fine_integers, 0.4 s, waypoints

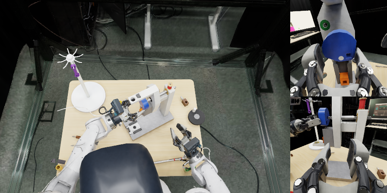R 351 -209 261, 79 54 29, 56 -83 0, 34. L 452 -51 300, 43 -87 26, -88 -47 -11, 66. Camera 17 -44 1255, 44 -3 -90, -1 -100 2
35114,-20884,26090,-15661,-4822,-21037,3435,45250,-5136,30043,12709,-8976,17822,6562

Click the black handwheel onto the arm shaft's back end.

35128,-20898,26087,-15662,-4821,-21040,3469,45649,-5919,29987,12699,-8960,17841,2456
